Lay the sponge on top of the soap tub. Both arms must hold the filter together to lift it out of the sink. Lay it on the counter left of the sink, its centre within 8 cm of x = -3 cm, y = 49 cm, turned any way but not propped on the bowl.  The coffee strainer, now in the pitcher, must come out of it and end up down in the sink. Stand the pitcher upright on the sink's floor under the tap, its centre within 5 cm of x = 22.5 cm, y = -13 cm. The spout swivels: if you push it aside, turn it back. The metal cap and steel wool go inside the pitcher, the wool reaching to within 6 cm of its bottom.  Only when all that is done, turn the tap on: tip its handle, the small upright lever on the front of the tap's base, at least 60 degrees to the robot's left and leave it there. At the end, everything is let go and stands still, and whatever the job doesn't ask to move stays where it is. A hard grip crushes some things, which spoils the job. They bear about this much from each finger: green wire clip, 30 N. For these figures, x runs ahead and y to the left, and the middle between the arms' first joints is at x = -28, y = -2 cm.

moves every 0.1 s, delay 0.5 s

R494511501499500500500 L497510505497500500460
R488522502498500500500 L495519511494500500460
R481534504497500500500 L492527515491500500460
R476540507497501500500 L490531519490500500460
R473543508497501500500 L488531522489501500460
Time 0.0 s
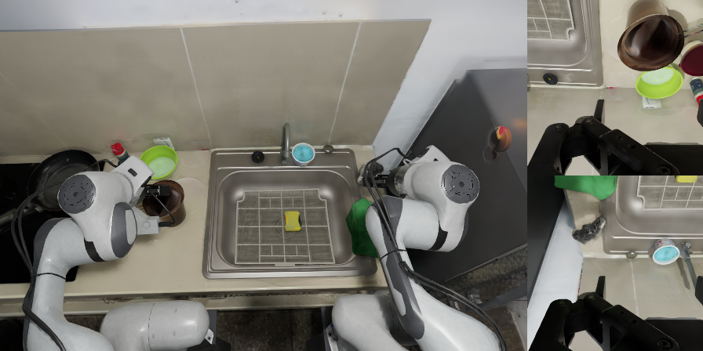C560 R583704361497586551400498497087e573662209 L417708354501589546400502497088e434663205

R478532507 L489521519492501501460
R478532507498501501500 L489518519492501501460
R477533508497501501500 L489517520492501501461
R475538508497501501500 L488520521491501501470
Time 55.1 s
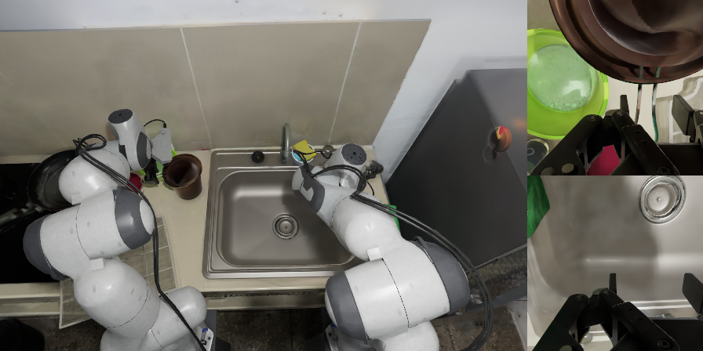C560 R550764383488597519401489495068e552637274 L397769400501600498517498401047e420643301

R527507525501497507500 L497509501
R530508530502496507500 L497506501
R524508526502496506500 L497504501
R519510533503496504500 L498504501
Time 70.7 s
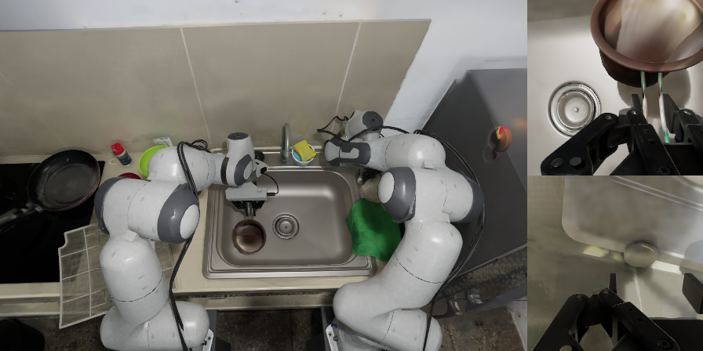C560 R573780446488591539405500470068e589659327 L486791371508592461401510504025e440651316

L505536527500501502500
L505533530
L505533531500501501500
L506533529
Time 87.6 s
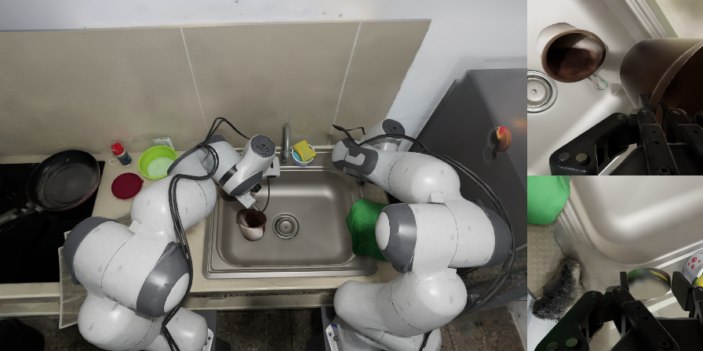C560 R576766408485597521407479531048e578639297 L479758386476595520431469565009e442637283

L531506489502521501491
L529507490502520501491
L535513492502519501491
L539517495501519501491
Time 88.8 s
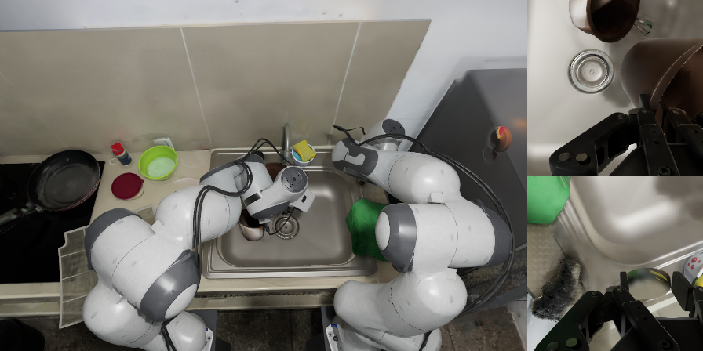C560 R576766408485597521407479531048e578639297 L513765376492595531480468593009e448638286

L530541513501508500491
L524547514502505499491
L518544513502502499491
L512544509503501499491
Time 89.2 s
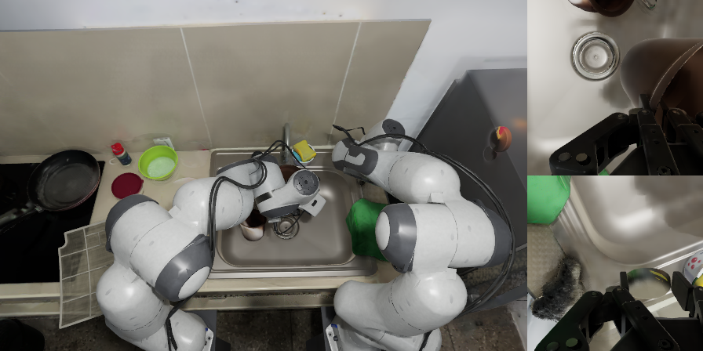C560 R576766408485597521407479531048e578639297 L523771377495595531490468594009e452642295

L509542505504501499491
L507540501506501498491
L506539497506501498491
L506532496505501498491
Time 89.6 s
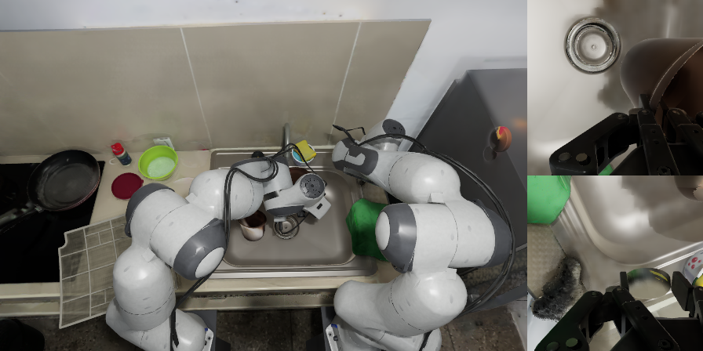C560 R576766408485597521407479531048e578639297 L530781380497595532497468595009e458648304

L506526496503501498491
L506518498503502498491
L505513500502502498491
L504508500
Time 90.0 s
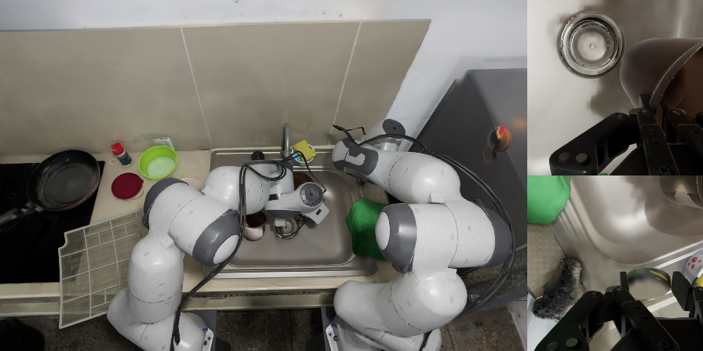C560 R576766408485597521407479531048e578639297 L531794382497594534497466594009e463654311

L504504499
L504501498501501499525
L504500498501501499525
L504500497501501499524
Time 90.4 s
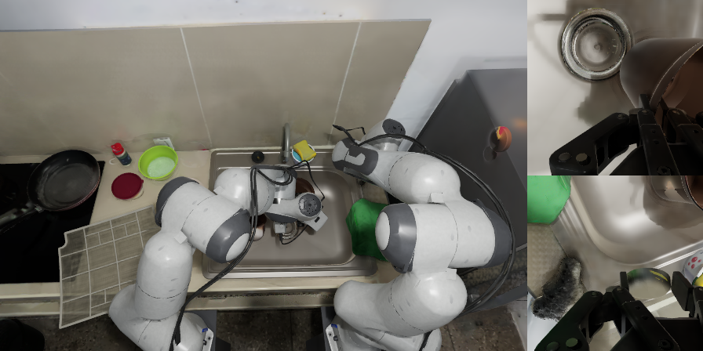C560 R576766408485597521407479531048e578639297 L531802381498593537497463593009e467659314

L503501497501501499515
L501501497501501500507
L499502497
L499502497
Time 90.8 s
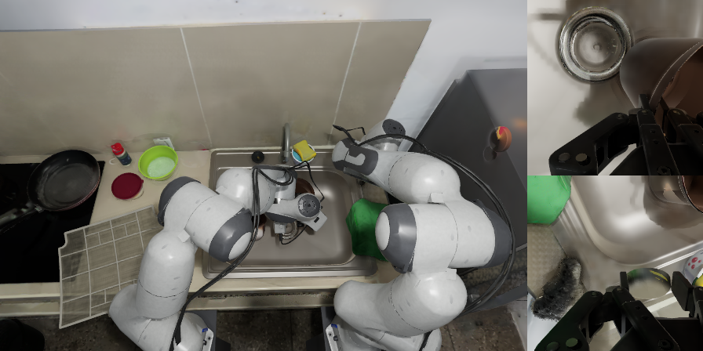C560 R576766408485597521407479531048e577639297 L531804381498593537497463593014e468660314

L498501498
L498501498
L498501498
L498500498
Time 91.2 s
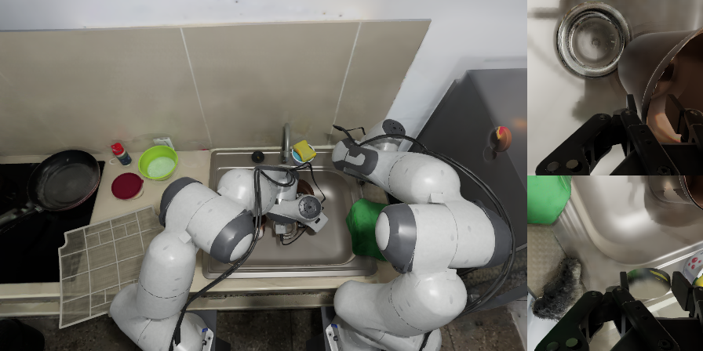C560 R576766407485597521407479531048e577639297 L533803381499592538498462592034e469660314

L499500498
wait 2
L499487495
L500476490
L496462485500497500500
L492451481499493500500
L486445480499491501500
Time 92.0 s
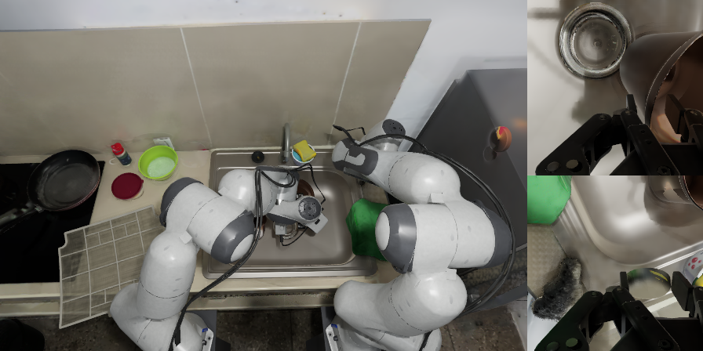C560 R576766407485597521407479531048e577639297 L532804381499592538498462592034e469659313

L475445482499485502500
L467449483499480503500
L463454484499476503500
L462458484498473502500
L466463485497472500500
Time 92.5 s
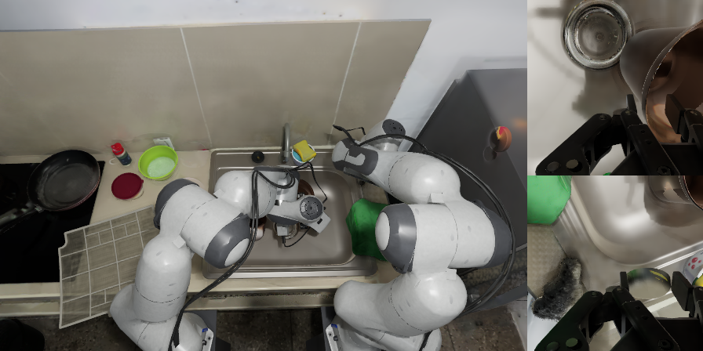C560 R576766407485597521407479531048e577639297 L534797378500592538493462592034e467655310

L469467486496472497500
L474472487494474494500
L478475487492475492500
R496501497498503502490 L482479488490476489500
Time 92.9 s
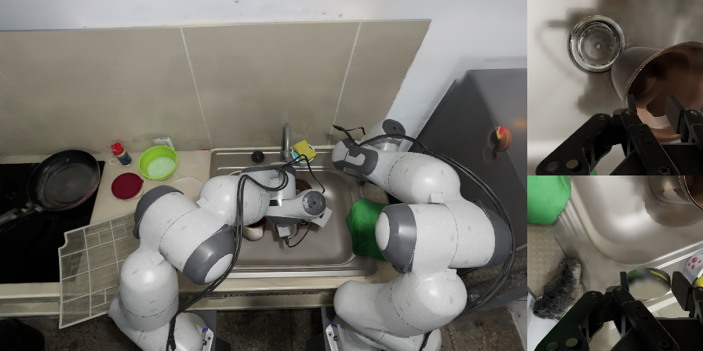C560 R576766407485597521407479531048e577639297 L527783376493592538476462589034e461647301

R493502493496507503490 L486482489490477488500
R486503486492513506490 L489485489489480486500
R480503480490518509490 L493487490489482485500
R476503477488521510490 L497489491489483483500
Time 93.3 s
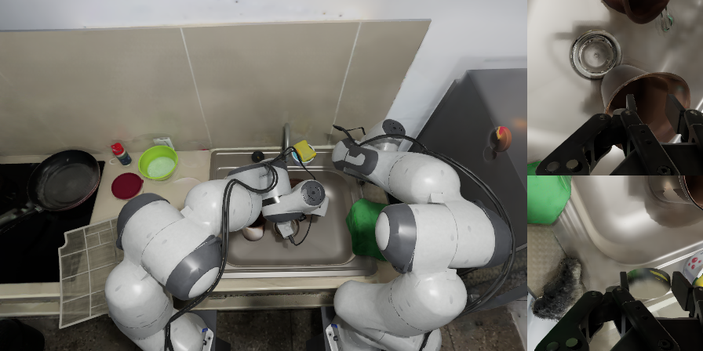C560 R576766407485597521407479531048e577639297 L520775374488594532452466581034e456643294

R475502475487522510490 L499490492490484481500
R475502474486523510490 L501491493490485480500
R474502474486524511490 L502492493490486480500
R474502474486524511490 L503492494490487480500
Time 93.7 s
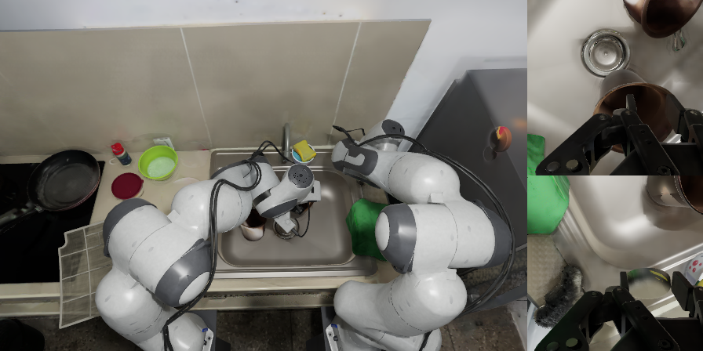C560 R575767405484597518410478537048e577639297 L517771373494598521429481568034e452640291

R474502474486524511490 L504492494491487479500
R473502474486524510490 L505492494491487479500
R472502474486524510490 L505492495491486479500
R470502474486524510490 L506492495491486479500
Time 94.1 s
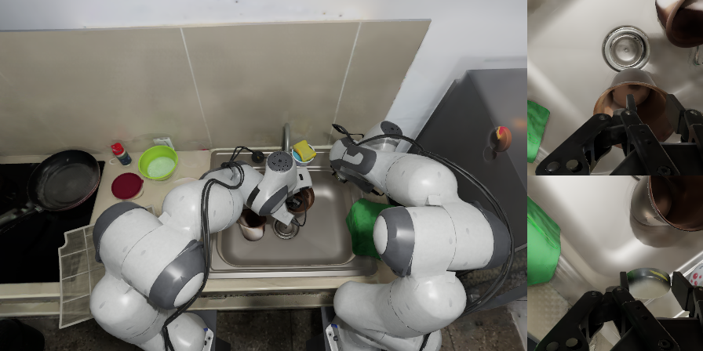C560 R569768399477597510421476557048e576638295 L517769372509599510416502554034e449639289

R469502474486523510490 L506491495491486479500
R466502474486523510490 L507491495491487479500
R464503474486524510490 L508490494491487478500
R460503475486524510490 L509489494491488478500
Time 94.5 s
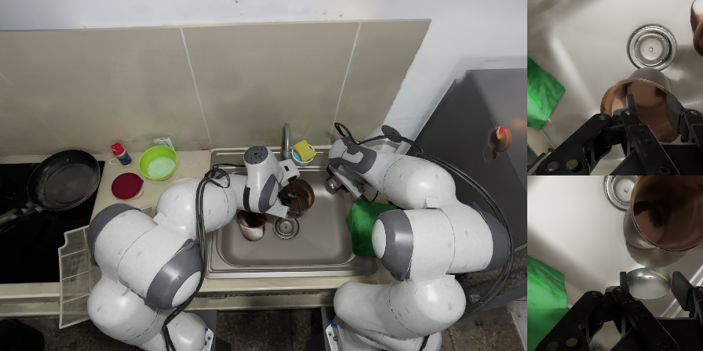C560 R562770392468595504438477575048e575638294 L517768372528596503411525538034e448639289

R458503475486523510490 L510488494491488478500
R468501481489517507490 L509489494494492483500
R470501484491515506490 L508489495496495487500
R472500487492514505490 L508489495497497489500
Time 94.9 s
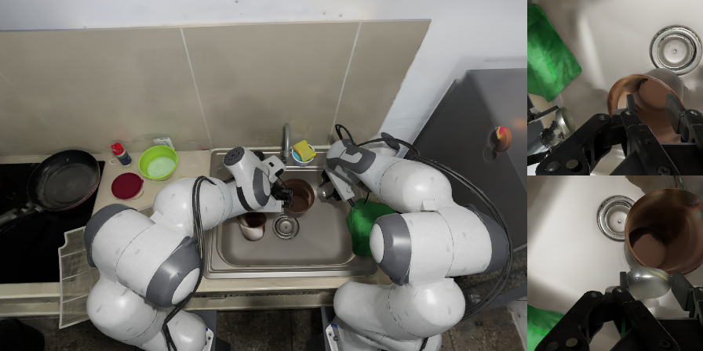C560 R553771385459591499458482589048e574638292 L518767373546589501413545519034e447639289

R472500488492513505490 L509489496498498490500
R474500490493511504490 L508490496499499491500
R478500492494510504490 L507490496499500492500
R482499494495509503490 L507491496500501493500
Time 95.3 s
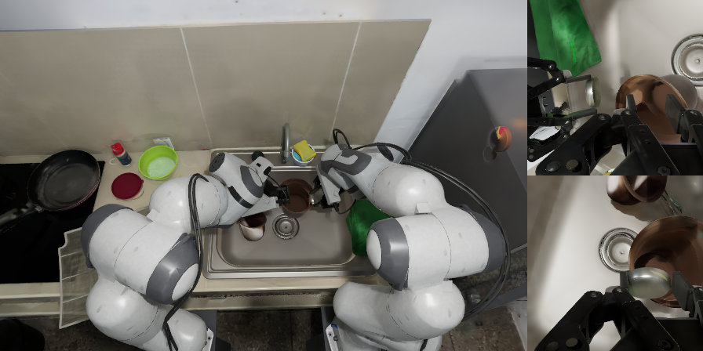C560 R543773379451587498476489597048e572637291 L518767372560580501420560503034e446639290

R485499496496508502490 L507491497500501494500
R486499497496507502490 L507491497501502495500
R486499497496507502490 L507491497501502495500
R487500497497507502490 L505492498501501496500
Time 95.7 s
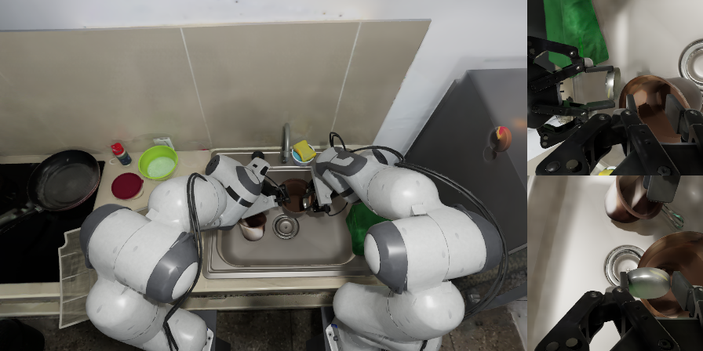C560 R536774376447584497486494599048e571637291 L519766372564577502423564498034e445639290

R487500497497507501490 L503493499
R490500498497506501490 L502495499
R493500500498505500490 L501498498
R495499501499504500490 L500500498
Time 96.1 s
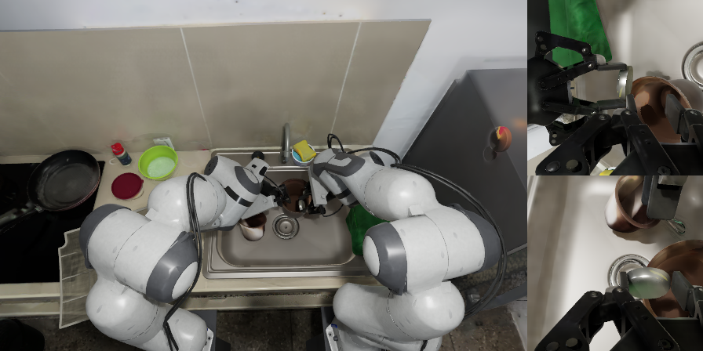C560 R533774374444583497491497600048e570637291 L520766372566575501425566497034e445639290

R496499502499504500490 L500501498
R496499502499504500490 L500502499
R496499502499504499490
R497499501499503499490
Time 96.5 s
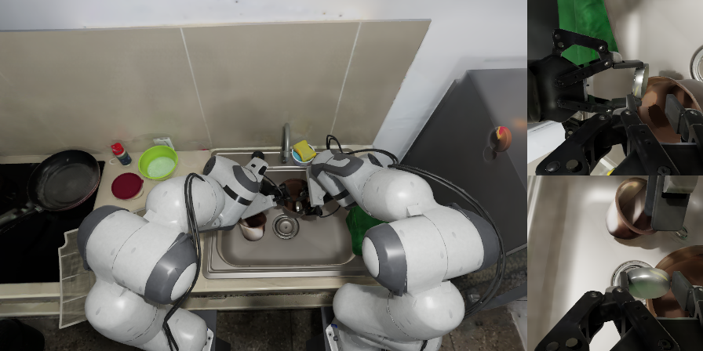C560 R530774373443582497494499600048e570637291 L521764372568573501427568498034e445639289

R498499501
hold
hold
hold
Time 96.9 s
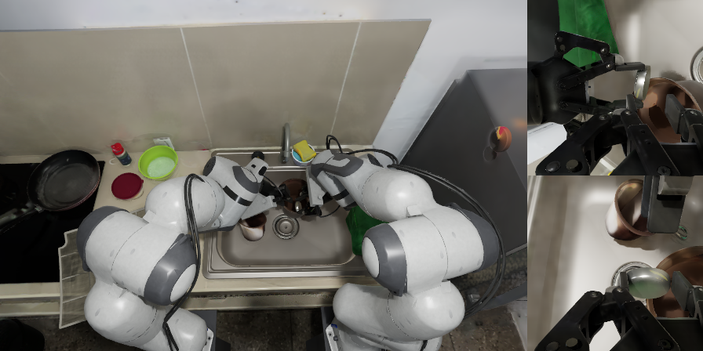C560 R530774373442582497495500600048e570637290 L521764371568573501427568499034e445638289

hold
hold
L504504501501501504500
L508507501501502507500
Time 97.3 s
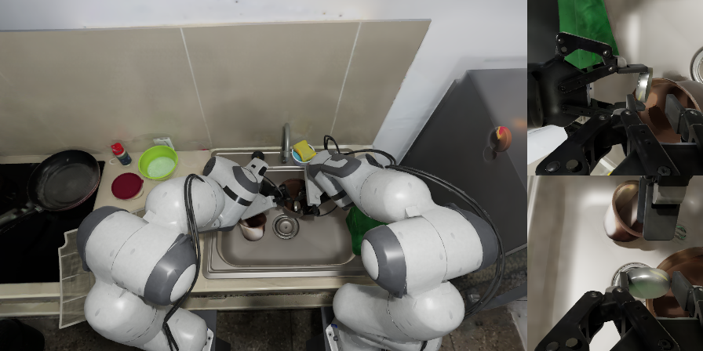C560 R529774373443582498497500600048e569637290 L521764371568573501427568498034e445638289

L513512501502503510500
L517516501502504512500
L515514503501503510500
L515515506500502507500
L513515508499501504500
L512516509499500503500
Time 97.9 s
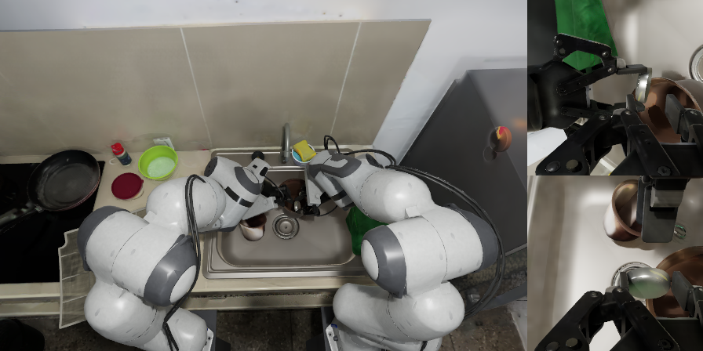C560 R529774373443582498498501600048e569637290 L521764371566575502425566500034e445639289

L510514508
L510513508
L510512507
L510510507
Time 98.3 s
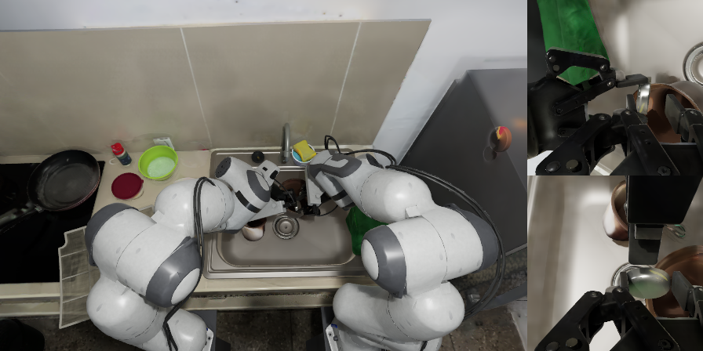C560 R529774373443582498498501600048e569637290 L525767369560580501420560504034e447639290

L511511507
L512511507
L511510507
L509508507
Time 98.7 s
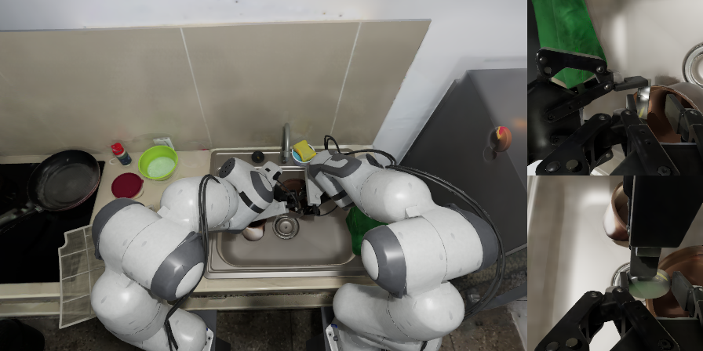C560 R529774373443582498498501600048e569637290 L526770370560580501420559504034e448640293

L508506507
L507505507
L507504507
L506504506500500500466
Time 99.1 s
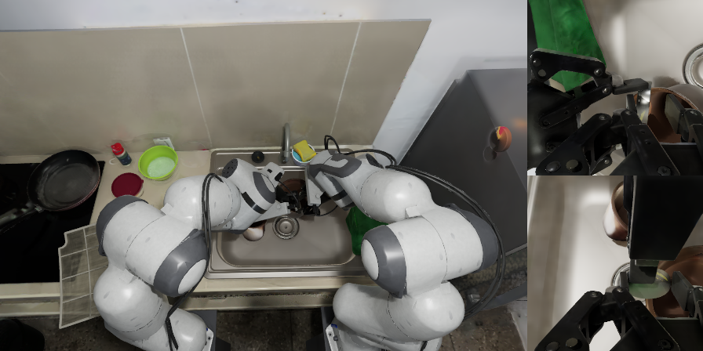C560 R529774373443582498498501600048e569637290 L527772370559581500419559504034e449641294

L504503504500500500466
L501502503500500500469
L499501501500499501478
L497501501499499501483
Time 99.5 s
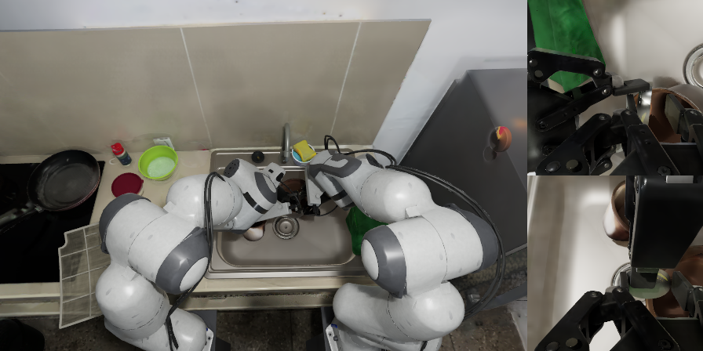C560 R529774373443582498498501600048e569637290 L528773370559581501419559504034e450642296

L496501500499499501483
L496501500499499501483
L496501501
L496501501
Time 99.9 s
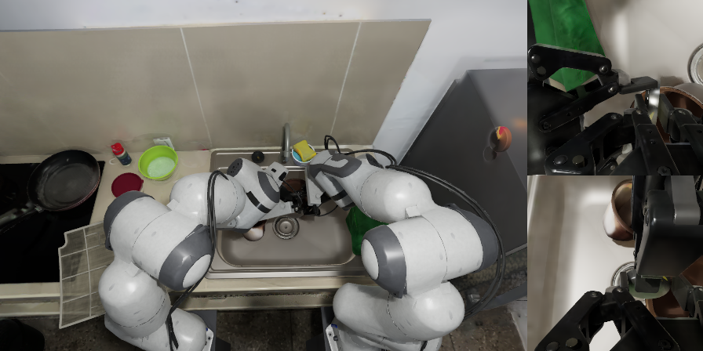C560 R529774373443582498498500600048e569637290 L530773371559581501419559505018e451642297

L496501501
L497501500
L497501500
L497501500
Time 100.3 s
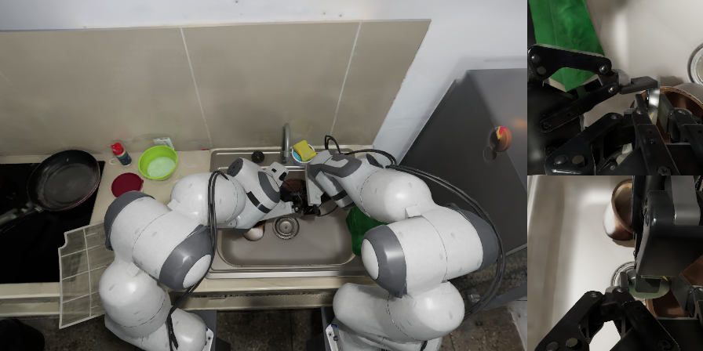C560 R529774373443582498497500600048e569637290 L530773371559581501419559504018e451642297

L498501500
L498501500
L498501500
L498501500
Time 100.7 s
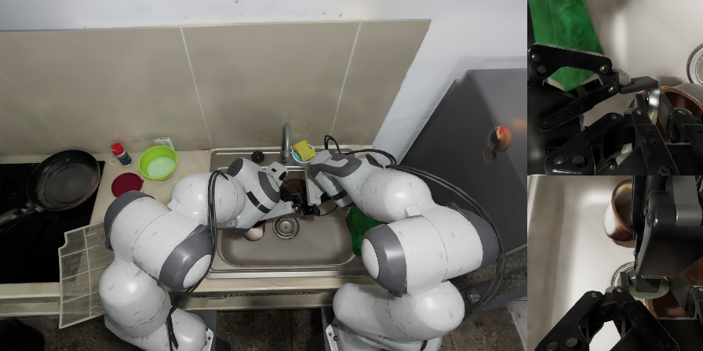C560 R529774373443582498497500600048e569637290 L530773371558581501419558503018e451642297

L498501500
L498501500
L498501500
L498501500
L498501500
L498501500
L498501500
L498501500
L498501500
R500500499500500500516 L498501500
R500500499500500500516 L498501500
R500500499500500500516 L498501500
R501500500500500500511 L499500499501501500484
R502502501 L504498496501502499485
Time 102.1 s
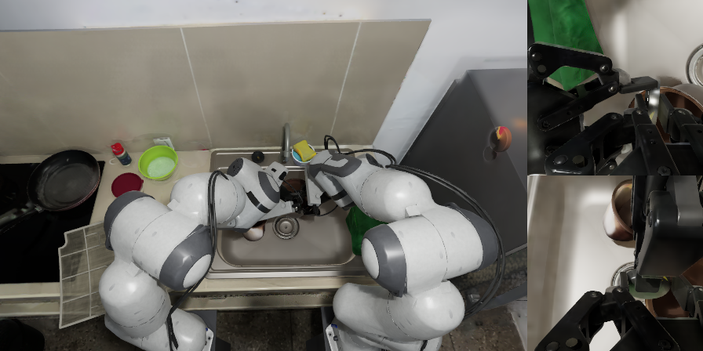C560 R529774373443582498497500600048e569637290 L530773371558581500419558503018e451642297

R502503501 L506496496501503499485
R502504501 L506495496501503499490
R502504500 L505495496501502499490
R501504500 L504496498
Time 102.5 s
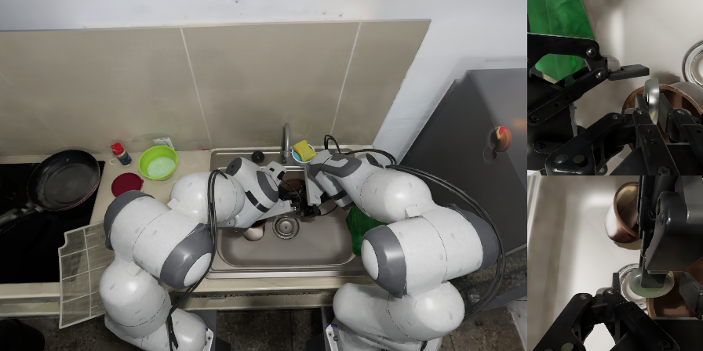C560 R528773373442582497496501600063e569637290 L528774372558582501418558501016e451643298

R501503501 L502496499
R500503502 L500496500
R500502502 L499497501
R500502502 L499497500
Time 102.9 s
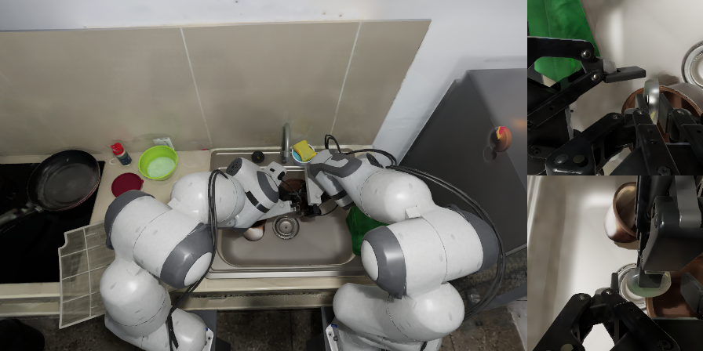C560 R529773373442582498497501600064e569637290 L529775372558582500418558502016e451643298

R500502502
R507491502
R514480502
R525471506502498498512
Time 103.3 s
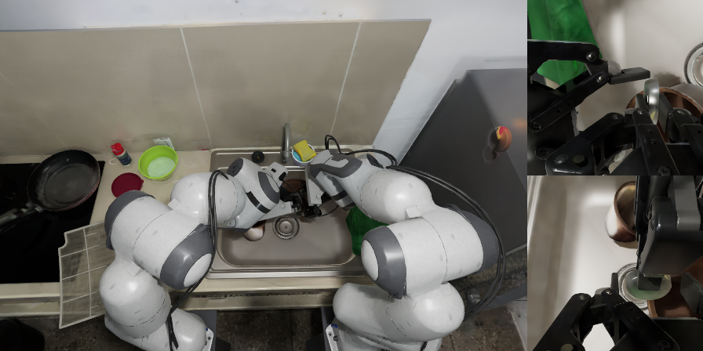C560 R529774373443582497497501600064e569637290 L530774371558582500418558504016e451643297

R533464508504497496512 L500501498
R536461508504496494510 L500501498
R538469511507493490500 L500501498
R539479513509490486500
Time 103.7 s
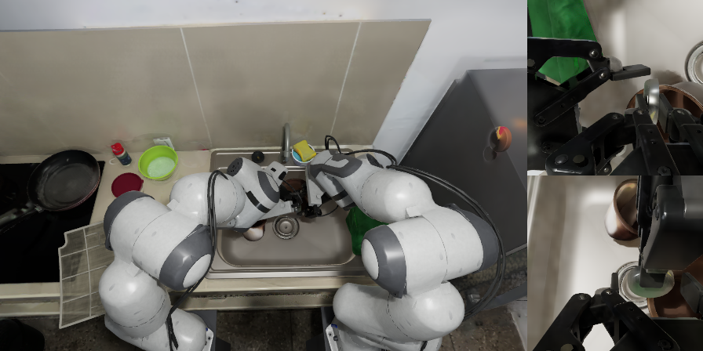C560 R530774373443582498497501600064e569637289 L529773372558581501419558504016e451642297

R539488516510488484500
R539494519512487483500
R540498522513486482500 L500501504501501503490
R540499523513485482500 L501502508502501507490
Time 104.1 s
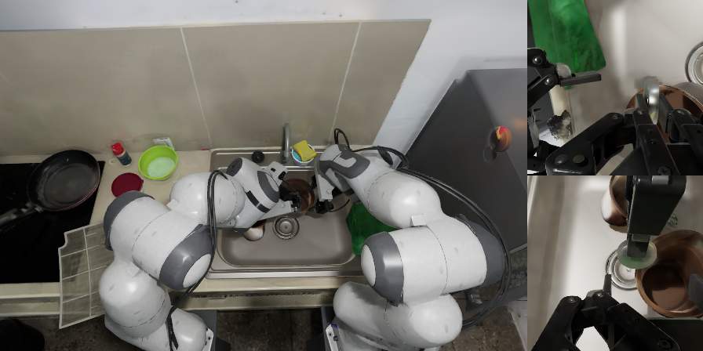C560 R540767376448585499493496600076e568636285 L529773372558581501419558503016e451642297

R540500523513485482500 L501504516503501514490
R539501524513485482500 L503506525504500520490
R540504524512485482500 L506507532505500523490
R541507524511484482500 L509509537506499524490
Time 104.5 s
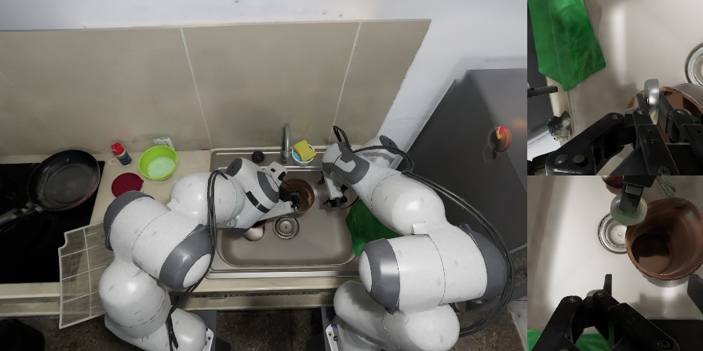C560 R552764381463593503480489597076e567636282 L529774371558581500419558503016e451642297

R528507516508489487500 L509511531505498517490
R528509517507489488500 L510513532505498516490
R530511520507488487500 L509514533505499517490
R526509518505490488500 L508512530504499515490
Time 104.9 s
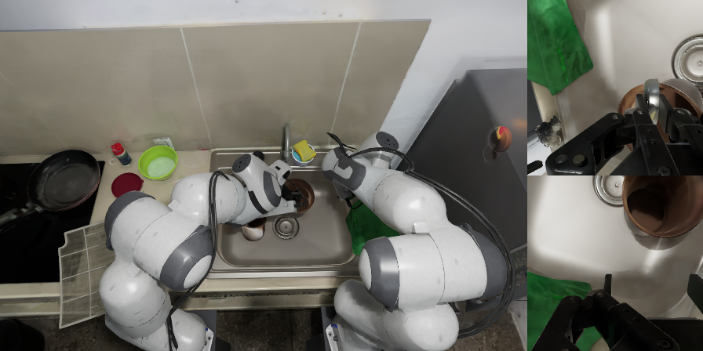C560 R565764388481597512463482591076e568636282 L528774373548588500412547508016e452643297

R527513520504491488500 L509510530504499516490
R528516524504491488500 L509510529504499516490
R527515526504492489500 L508509529504499516490
R527518529503493490500 L509509526504499514490
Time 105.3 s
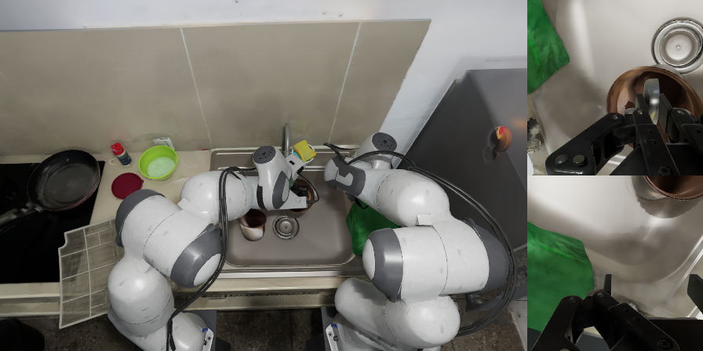C560 R575766394495598519448481584076e570636286 L528775379530595504405530510016e456645299

R526519529502494491500 L509508523503499511490
R523518528501495492500 L508508520503500509490
R519517526501496494500 L506507518503500508490
R513513523501497495500 L505506517503499507490
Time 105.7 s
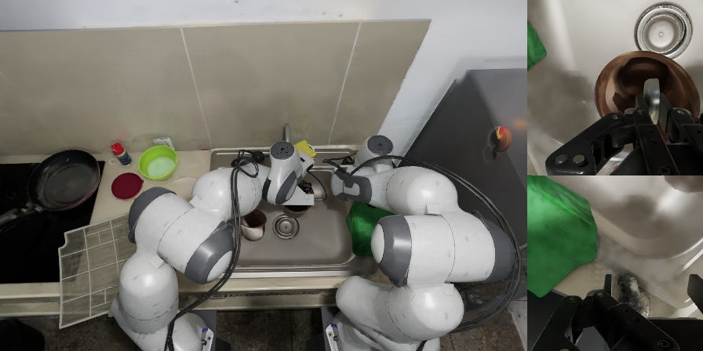C560 R585770398507597523436487576076e575637291 L529777384516598507402515511016e460647301

R509510520500497496500 L506505514503499506490
R507507517500498496500 L506504513503499504490
R506505514500499496500 L506503511503499503490
R506504512500500496500 L505503511503499503490
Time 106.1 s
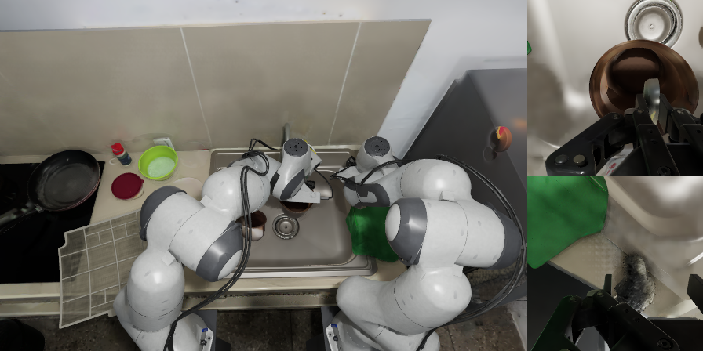C560 R593776404516595525429493570076e583640299 L530778388508599508401507512016e464650303

R507504511500500496500 L505503510503499503490
R507503510500500496500 L505503509502499503490
R508503510499501496500 L505503506
R506502508499501497500 L503502504
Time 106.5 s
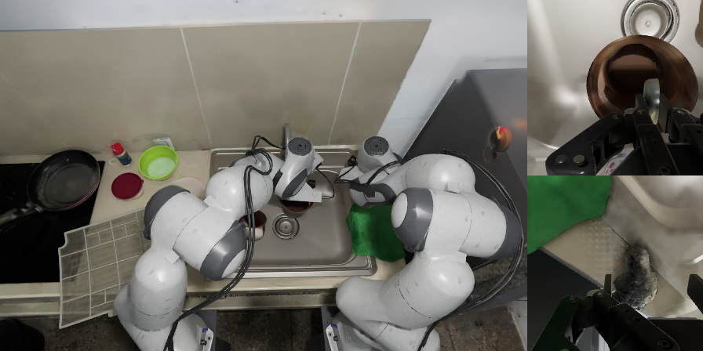C560 R597779408518595526425496566076e588643305 L530778389505600508401504512016e466651304

R504500506 L500501502
R502499505
R502498504 L498499499
R502497503 L499498498
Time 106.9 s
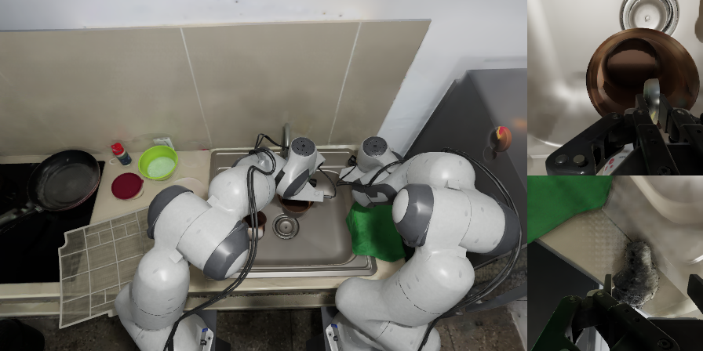C560 R598781410520594527423498564076e589645307 L531779391503599510401502512016e467652304

R502497503500502498500 L499498498
R502497502 L499498498
R501498501 L499498498
L499498498
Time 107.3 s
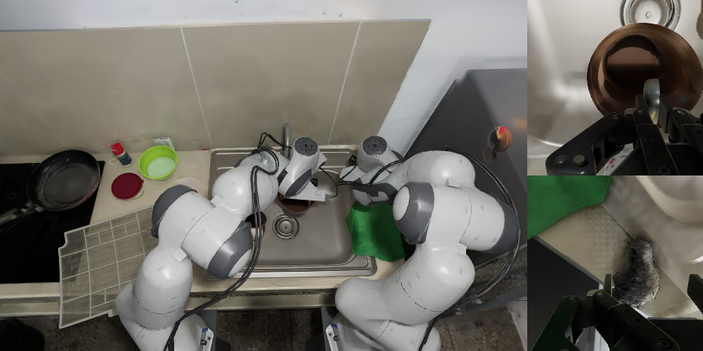C560 R599782411520594527423498564076e590646308 L531780392502599511401501511016e469653305

L499498498
L499498498
L499498498
L499499498
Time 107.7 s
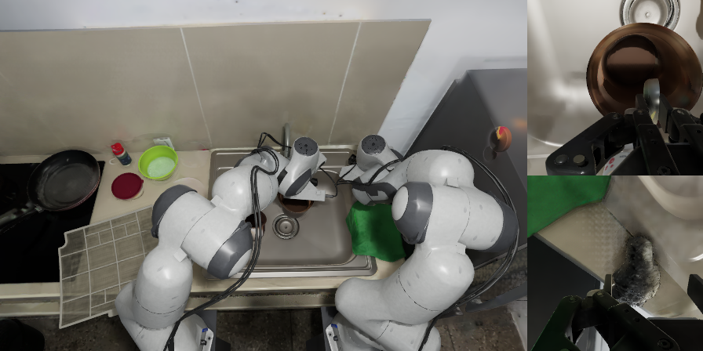C560 R599782412522594526424500565076e590646309 L531780392502599511401500511016e469653305

L499499498
L499500498
L499500498
L499501498
L499501498
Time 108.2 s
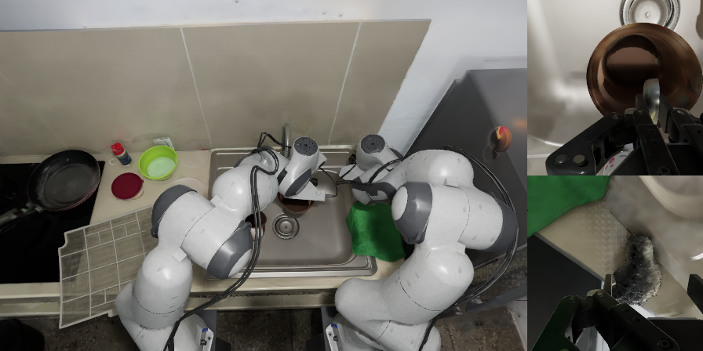C560 R599782412522594526424500565076e589646309 L531779392502599511401500511016e469653305

hold
hold
hold
hold
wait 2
